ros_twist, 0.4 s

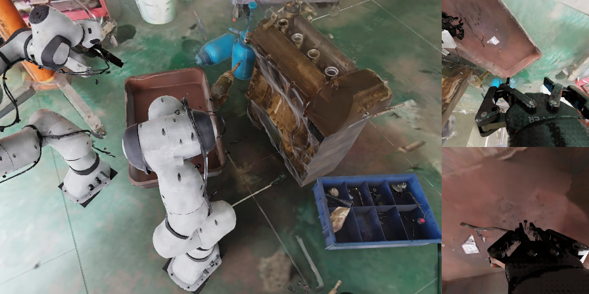R 293 3 25, -5 8 -100, -85 -53 0, 24. L 346 361 385, 48 -1 -88, -1 100 -2, 88. Camera -146 -496 1198, 42 29 -86, 56 -83 0

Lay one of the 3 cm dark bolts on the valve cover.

right_twist: {linear: {x: 0.001, y: 0.000, z: -0.013}, angular: {x: 0.00, y: 0.00, z: 0.00}}
right_gripper: {position: 0.024}
left_twist: {linear: {x: 0.000, y: 0.000, z: 0.000}, angular: {x: 0.00, y: 0.00, z: 0.00}}
left_gripper: {position: 0.088}
